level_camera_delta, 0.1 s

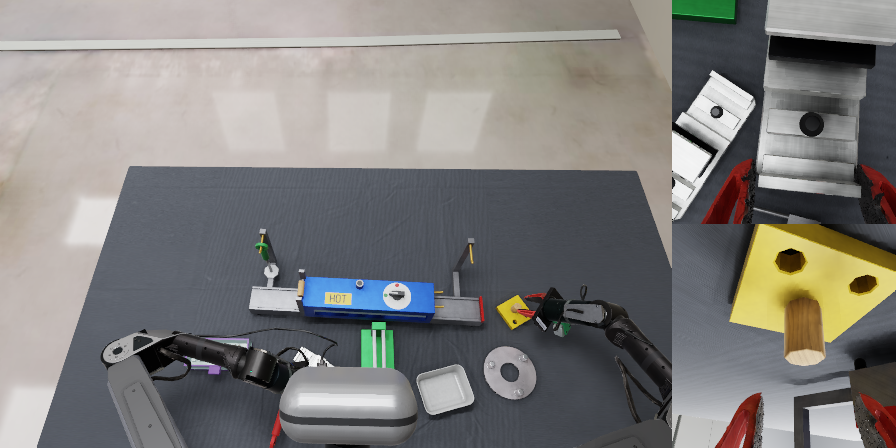R 485 1183 387, -44 82 37, -63 1 -77, 42. L -84 1139 157, 44 89 -8, -1 -9 -100, 42. Camera 1261, -2 88 48, 100 2 0

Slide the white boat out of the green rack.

R500500500500500500501 L492499503501499502458
